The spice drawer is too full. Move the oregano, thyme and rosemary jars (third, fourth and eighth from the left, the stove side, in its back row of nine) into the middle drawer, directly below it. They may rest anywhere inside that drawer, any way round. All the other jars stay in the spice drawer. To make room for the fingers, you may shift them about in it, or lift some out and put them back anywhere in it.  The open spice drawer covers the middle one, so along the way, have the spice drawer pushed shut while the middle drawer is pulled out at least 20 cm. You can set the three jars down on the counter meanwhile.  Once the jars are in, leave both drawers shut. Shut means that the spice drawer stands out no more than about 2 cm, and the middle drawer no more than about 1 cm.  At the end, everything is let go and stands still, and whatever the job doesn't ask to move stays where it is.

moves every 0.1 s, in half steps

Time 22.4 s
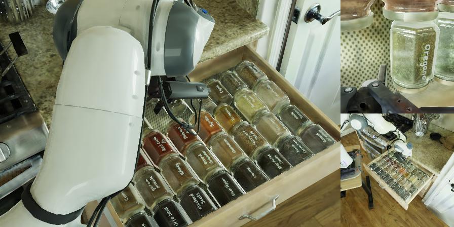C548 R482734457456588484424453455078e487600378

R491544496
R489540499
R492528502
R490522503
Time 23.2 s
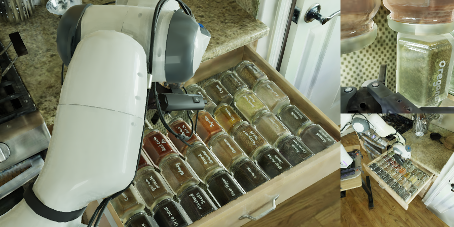C548 R480743456455588484423453456078e487605380

R490514503
R490516503
R490516503
R492512502
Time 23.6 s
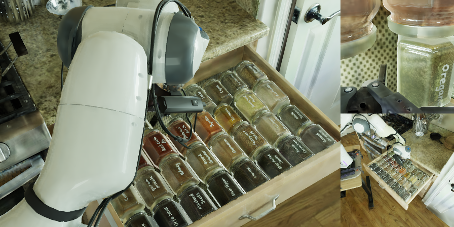C548 R479745456455588484424453456078e487606381

R493508504
R495504505
R495502505
R495502505
R495502504
R495502504
R497502503
R497502503
R497502503
R497502503
R497502503
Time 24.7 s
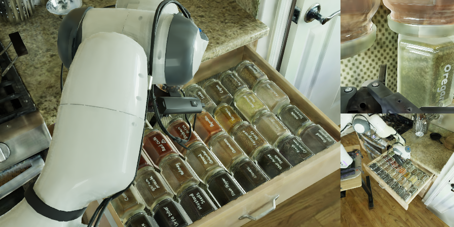C548 R479745456455588484424453456078e487607381

hold
hold
hold
hold
hold
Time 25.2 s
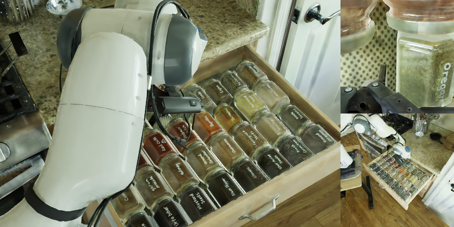C548 R478746456455588484424453456078e487607381

R504500499500500500460
R504500499500500500460
R502500499500500500460
R502500499500500500460
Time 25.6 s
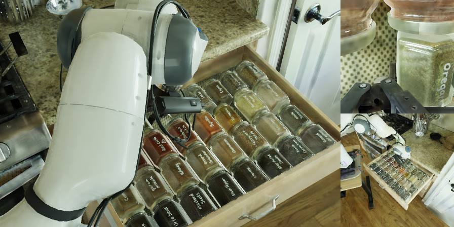C548 R479746456455588484424453456060e487607381

R501500498500500500460
R501500498500500500460
R501500498500500500460
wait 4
R504478499502500501490
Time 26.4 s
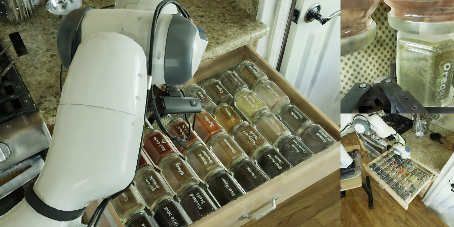C548 R479746456455588485424453456060e487607381

R505456503507500504490
R507430502512500507490
R506404498515500510490
R505380488518500514490
